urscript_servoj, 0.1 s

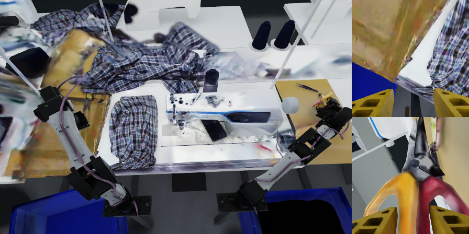R joints -57 166 135 22 -43 104, 481 -782 74, 96 -23 -13, -3 38 -92, 32. L joints 34 85 95 -80 1 3, 258 421 260, 28 17 -95, 51 -86 0, 40. Camera -174 21 976, 55 0 -84, -3 -100 -2
servoj([-1.0003, 2.9053, 2.3476, 0.3814, -0.7477, 1.8226]) # right
rq_move(169) # right
servoj([0.5881, 1.4915, 1.6571, -1.4007, 0.0170, 0.0599]) # left
rq_move(147) # left

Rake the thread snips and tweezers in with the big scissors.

servoj([-1.0438, 2.6921, 1.9988, 0.3944, -0.7795, 1.6952]) # right
rq_move(255) # right
rq_move(149) # left
